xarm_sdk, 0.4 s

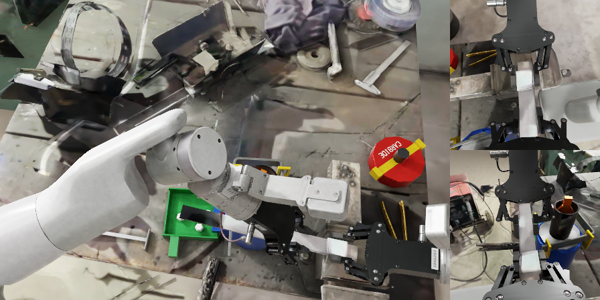R 349 -63 260, 7 94 -34, 100 -8 0, 27. L 353 -1 266, -6 -67 -74, -100 9 0, 23. Camera 169 87 879, 46 7 -89, 16 -99 0
right.set_servo_cartesian([349.0, -62.9, 260.3, -179.3, -69.9, 84.8])
right.set_gripper_position(324)
left.set_servo_cartesian([352.9, -1.3, 265.6, 179.6, -42.1, -94.7])
left.set_gripper_position(276)

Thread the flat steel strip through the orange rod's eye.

right.set_servo_cartesian([349.0, -63.0, 259.9, -180.7, -70.0, 86.1])
right.set_gripper_position(0)
left.set_servo_cartesian([352.9, -1.4, 265.8, 179.6, -42.1, -94.7])
left.set_gripper_position(500)
